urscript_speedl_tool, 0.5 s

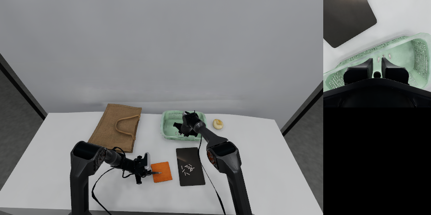R 114 877 582, -9 97 24, -89 -18 41, 14. L -89 942 373, 61 79 7, -6 -4 100, 12. Camera 989, -1 74 67, 100 2 0

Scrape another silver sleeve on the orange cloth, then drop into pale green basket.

speedl(in_tool([0.199, -0.175, 0.014, 0.29, 0.29, -0.03]), a=5) # right
rq_move(218) # right
speedl(in_tool([0.000, 0.000, 0.000, 0.00, 0.00, 0.00]), a=5) # left
rq_move(255) # left
